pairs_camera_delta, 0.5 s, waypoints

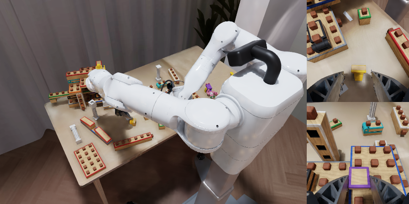R 73 -13 1257, -25 2 97, 93 -26 25, 31. L -123 61 1168, 50 62 60, -5 71 -70, 43. Camera 957, 0 -70 -71

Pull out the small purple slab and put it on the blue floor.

R: position x=+1 y=+7 z=+5 rotation rx=-0.5 ry=+0.1 rz=-0.2 grip=-31 | L: position x=+0 y=+0 z=-1 grip=+1
